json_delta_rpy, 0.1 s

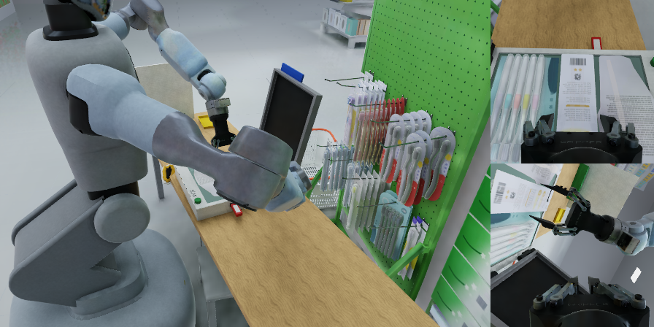R 452 -37 667, 26 96 -8, -42 19 89, 15. L 399 81 515, -3 -53 -85, -100 5 0, 71. Camera -36 -909 1229, 38 75 -54, 89 -45 0

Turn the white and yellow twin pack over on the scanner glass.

{"left": {"position": {"x": 0.4, "y": -0.4, "z": -2.8}, "grip": 0.67}}
